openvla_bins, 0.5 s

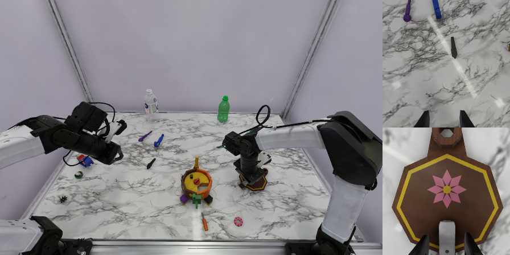R 231 206 741, 21 66 73, 52 56 -65, 32. L -260 94 636, 24 35 90, 88 31 -35, 34. Camera 659, 1 -77 -64

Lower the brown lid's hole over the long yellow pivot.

128 128 128 128 128 128 86 128 128 128 128 128 128 92
